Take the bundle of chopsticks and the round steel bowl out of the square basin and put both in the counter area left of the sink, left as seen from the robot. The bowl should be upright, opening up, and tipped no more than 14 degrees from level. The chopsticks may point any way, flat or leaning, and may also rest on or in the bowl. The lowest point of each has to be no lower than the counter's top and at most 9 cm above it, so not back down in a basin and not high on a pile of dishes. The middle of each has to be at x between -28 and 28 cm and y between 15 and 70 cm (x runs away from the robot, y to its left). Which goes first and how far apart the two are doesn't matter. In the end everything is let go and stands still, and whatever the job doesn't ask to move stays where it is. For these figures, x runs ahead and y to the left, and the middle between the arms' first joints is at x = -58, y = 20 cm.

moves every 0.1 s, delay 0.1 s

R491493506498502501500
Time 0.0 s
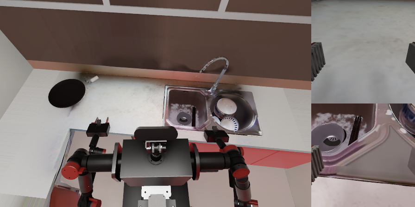C558 R600793376500562578600501499070e612774257 L398790396501535593600498500070e397780257

R483489511495505503500
R474482517494507504500
R468478521493508505500
R467476522493509505500
R467474523493509505500
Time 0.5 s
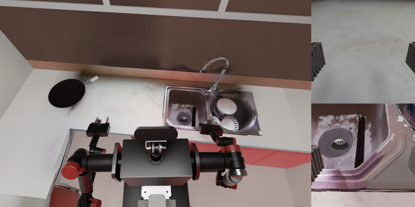C558 R589785384506570571599505487070e596787289 L398790396501535593600498500070e397780257

R464475522493508506500
R466475523492509505500
R472481517493507504500
R475483515495505504500
R487491508497503502500
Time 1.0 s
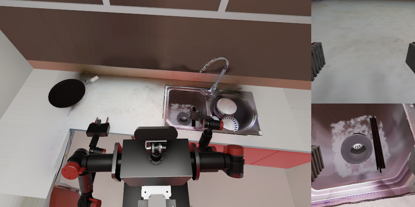C558 R572772395509579560595511471070e574780328 L398790396501535593600498500070e397780257

R496498502
R499502499
R499502499
R499502499
R499502500
hold
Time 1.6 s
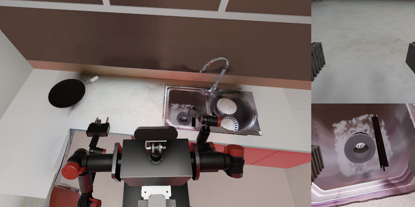C558 R570770396510580559595511470070e571777333 L398790396501535593600498500070e397780257

hold
hold
R499502501500499500500e500501499
R498506506498497499500e500501499
R496512513496495497500e500500501
R493517519495493495500e501500501
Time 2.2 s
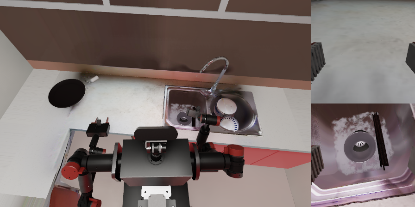C558 R570773398509582557596509472070e571777333 L398790396501535593600498500070e397780257

R491523522493490494500e501500501
R489530524492488494500e500499501
R487537525491487494500e501500501
R485542523491487494500e501499502
R484548521490486495500e501499502
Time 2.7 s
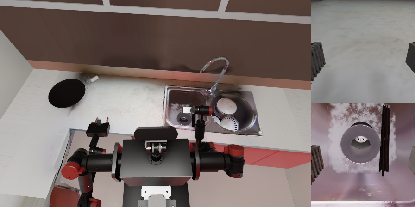C558 R564789410507588546600496492070e571777333 L398790396501535593600498500070e397780257

R484552517489486496500e500499502
R484553512490486497500e500499502
R484553507491487498500e501500501
R485553502491488499500e501499502
R487548498491489499500e501499502
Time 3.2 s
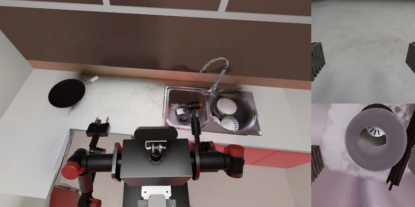C558 R555818417503595531598490520070e572777334 L398790396501535593600498500070e397780257

R490542496492491499500e500499502
R492534495494493500500e500500501
R494525495496495500500e501500500
R497514496498498500500e501500500
R499505499e500500500
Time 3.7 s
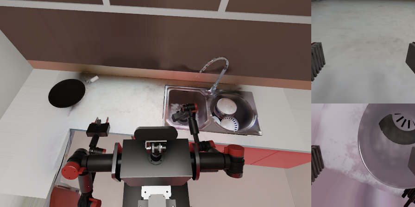C558 R550836414501598519594493534070e572776335 L398790396501535593600498500070e397780257

hold
hold
hold
hold
R499505501500500500490
R498511502500500500490
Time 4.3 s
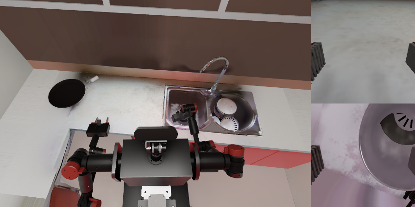C558 R550838414501598519594493534068e572777335 L398790396501535593600498500070e397780257

R498514502500500500486
R499513503500500500489
R499513503500500500485
R498513502500500500489
R499513502500500500495
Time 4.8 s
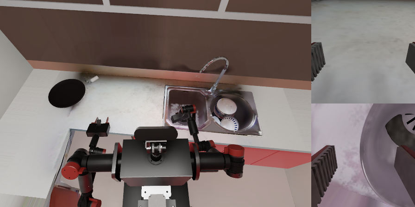C558 R549845416501598519594493534046e572776335 L398790396501535593600498500070e397780257

R500513503
R500512503
R500512502
R500507501500500500460
R500502501500500500460
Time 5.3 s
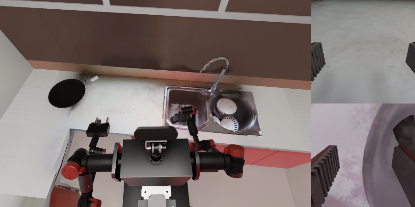C558 R549851417501598519594493535039e572776336 L398790396501535593600498500070e397780257

R500500500500500500467
R500500500500500500479
R500501500500500500487
R500500500500500500488
R500500499500500500488
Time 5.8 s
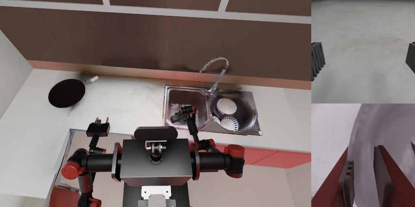C558 R549850419501598521594492535013e572775337 L398790396501535593600498500070e397780257

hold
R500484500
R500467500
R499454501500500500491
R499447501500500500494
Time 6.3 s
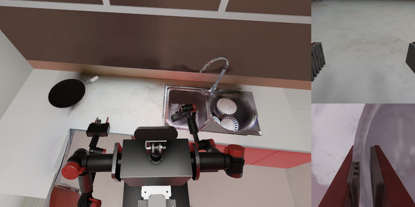C558 R549842417501598519594492534007e572775337 L398790396501535593600498500070e397780257

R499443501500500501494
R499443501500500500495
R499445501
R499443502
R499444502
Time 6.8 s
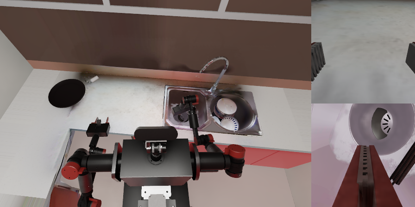C558 R549812417501598519594492534000e570770343 L398790396501535593600498500070e397780257

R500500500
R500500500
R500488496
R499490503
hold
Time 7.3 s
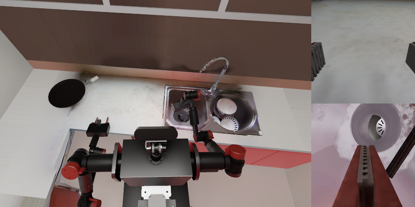C558 R548802418501598520594492534000e569766348 L398790396501535593600498500070e397780257

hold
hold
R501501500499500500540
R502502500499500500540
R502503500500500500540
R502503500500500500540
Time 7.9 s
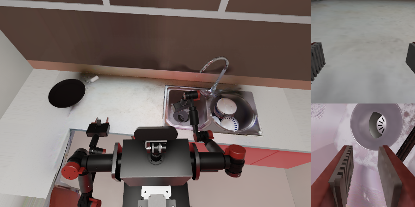C558 R549803418501598519594492534026e569766348 L398790396501535593600498500070e397780257

R502503500500500500538
R501502500500500500526
R501501500500500500513
hold
hold
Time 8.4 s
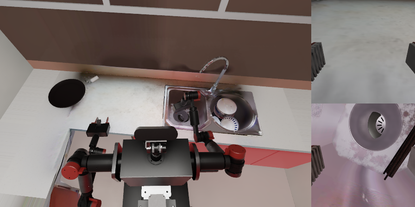C558 R549804418501598519594492534070e569767347 L398790396501535593600498500070e397780257

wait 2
R503508502500504503500e502503498
R510527506499514510500e507510490
R522549509499525516500e514518481
R536563508499534519500e518523473
R547566503499537519500e520523470
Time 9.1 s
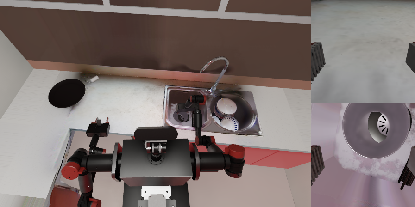C558 R556818421489597521599510507070e573772342 L398790396501535593600498500070e397780257

R546554499500533514500e517519474
R533536496499522508500e511512482
R514514498500508503500e505504493
R502502500
hold
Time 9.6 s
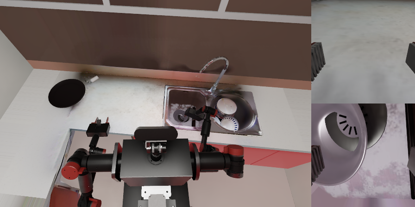C558 R573838421481595526591527468070e580779332 L398790396501535593600498500070e397780257

hold
hold
R499505502500500500491
R498510503500500500491
R499506502499500500495
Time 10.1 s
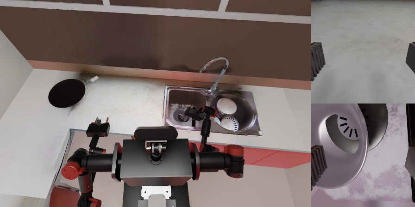C558 R572840421481594526591528468064e580779332 L398790396501535593600498500070e397780257

R499506502499500500489
R499508502500500500490
R499507502500500500495
R499507502500500500488
R499507502500500500489
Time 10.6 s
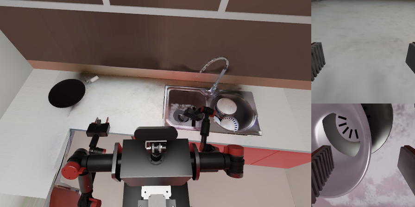C558 R571843422480595526591528468050e580778333 L398790396501535593600498500070e397780257

R499506502500500500495
R499505502
R500504502
R500505501
R499505501
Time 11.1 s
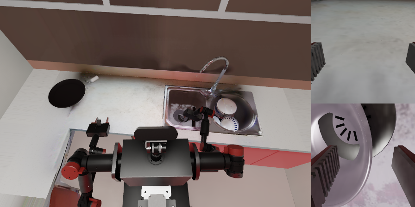C558 R570846423480595526591527468043e580778334 L398790396501535593600498500070e397780257

R499504501
R500503501
R499503501
R500502501
R500503500
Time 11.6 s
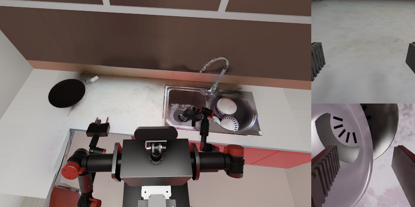C558 R570848424480595526591527468043e580778334 L398790396501535593600498500070e397780257

R499503501
R499503501
R500503501
R500504501
R500504501
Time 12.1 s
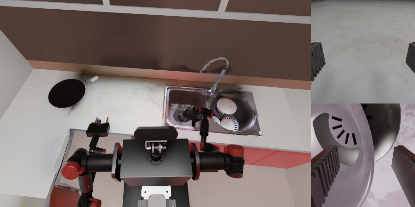C558 R570850424480595526591527468043e580778334 L398790396501535593600498500070e397780257

R499503501
R499502500
R500501500500500500460
R500501500500500500460
R500500500500500500467
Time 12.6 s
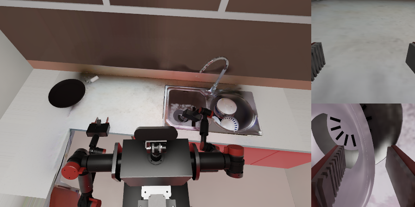C558 R570851425480595526591527468027e580778335 L398790396501535593600498500070e397780257

R500500500500500500479
R500501500500500500491
R500500501500500500495
R501501499500500500495
R501501499500500500495
